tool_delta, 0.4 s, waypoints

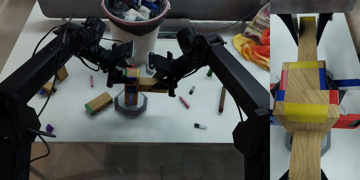R 79 569 439, -61 79 7, 7 -3 100, 32. L -4 531 443, 76 65 -1, -4 3 -100, 48. Camera 716, 2 81 58, 100 -2 0

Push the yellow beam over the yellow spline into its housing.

R485486489504500499486 L513514515500502497486
